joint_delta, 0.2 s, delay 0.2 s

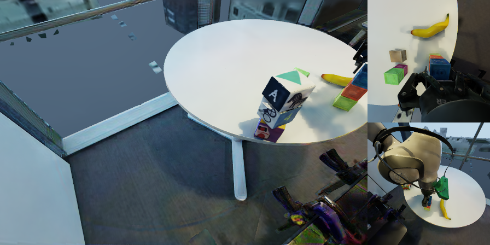R joints -45 16 4 -133 -2 148 -146, 396 -342 140, 0 0 -100, -95 -31 0, 72. Camera 275 413 539, 56 -27 -78, -50 -86 -6

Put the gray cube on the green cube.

R503471504509504463503516
